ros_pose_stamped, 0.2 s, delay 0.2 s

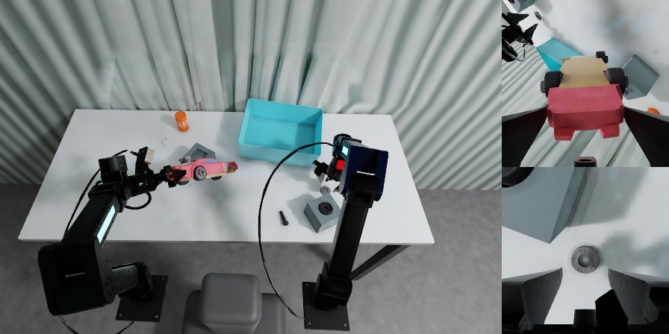R 412 -326 41, 0 0 -100, 64 77 1, 53. L 313 202 235, 61 -61 -51, 20 74 -64, 91. Camera -142 -32 1003, 54 0 -84, 4 -100 2
right_pose: {position: {x: 0.4118, y: -0.3257, z: 0.0412}, orientation: {x: 0.342, y: 0.940, z: 0.002, w: 0.001}}
right_gripper: {position: 0.0531}
left_pose: {position: {x: 0.3126, y: 0.2019, z: 0.2350}, orientation: {x: -0.025, y: 0.869, z: -0.360, w: 0.340}}
left_gripper: {position: 0.0908}

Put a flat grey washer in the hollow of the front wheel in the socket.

right_pose: {position: {x: 0.4117, y: -0.3258, z: 0.0412}, orientation: {x: 0.342, y: 0.940, z: 0.003, w: 0.001}}
right_gripper: {position: 0.0535}
left_pose: {position: {x: 0.3145, y: 0.1945, z: 0.2100}, orientation: {x: -0.067, y: 0.804, z: -0.463, w: 0.366}}
left_gripper: {position: 0.0526}
